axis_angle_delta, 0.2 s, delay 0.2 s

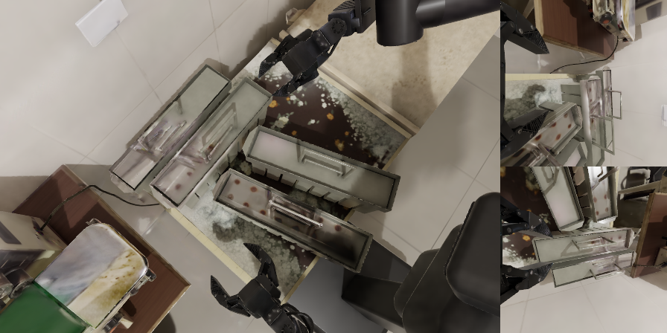R 555 -163 347, 39 37 -85, 92 -16 35, 49. L 382 232 230, 82 -11 -56, -13 -99 0, 103. Camera 341 192 1065, 16 -21 -96, -79 -62 0

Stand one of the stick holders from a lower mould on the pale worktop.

right position: 4.3 4.5 -0.1; rotation: -0.38 -0.44 0.81 9.0; gripper: 4.8
